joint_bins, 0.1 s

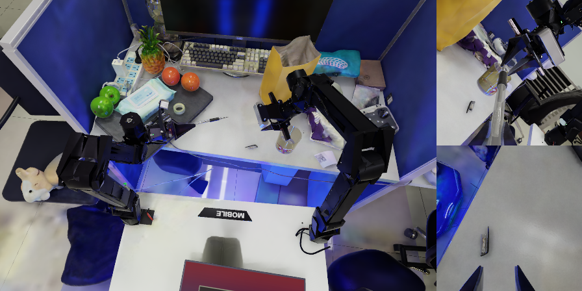R joints 18 101 83 -62 -34 -95, 320 -106 143, -5 57 -82, 91 36 19, 23. L joints -2 83 18 66 69 -44, 275 135 176, 33 -94 0, -66 -23 72, 8. Camera -176 14 894, 47 3 -88, 9 -100 1

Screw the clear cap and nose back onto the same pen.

129 130 128 129 132 131 68 128 127 128 126 128 115 0
